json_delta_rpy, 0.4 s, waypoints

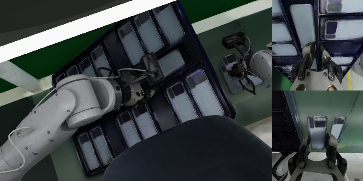R 301 -413 91, 20 1 -98, 2 -100 0, 52. L 320 -83 286, 1 -76 -65, -100 -2 1, 10. Camera 193 19 1003, 18 -7 -98, -37 -93 0

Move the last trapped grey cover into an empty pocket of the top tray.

{"right": {"position": {"x": -9.3, "y": -15.4, "z": 3.0}, "rotation": {"roll": 0.0, "pitch": -0.5, "yaw": -1.6}, "grip": 0.32}, "left": {"position": {"x": -2.2, "y": -35.6, "z": -52.5}, "rotation": {"roll": 9.7, "pitch": -0.1, "yaw": -0.2}, "grip": 0.00}}
